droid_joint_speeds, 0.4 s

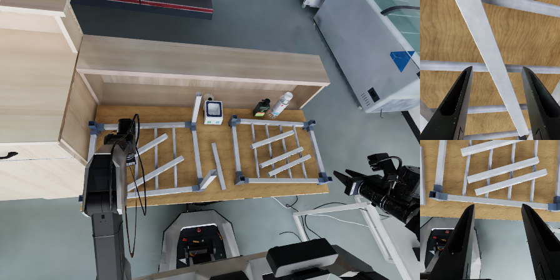R joints -6 62 -63 38 4 -5, 253 -351 429, 70 1 -71, 1 -100 0, 43. L joints -3 137 -98 30 10 -102, 475 343 129, 23 16 -96, 95 16 25, 44. Camera 161 186 947, 39 -22 -89, -14 -97 18

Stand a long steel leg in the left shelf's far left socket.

[0.00, 0.00, 0.00, 0.00, 0.00, 0.00, 0.58, 0.14, 0.13, -0.36, 0.42, -0.25, -0.24, 0.58]
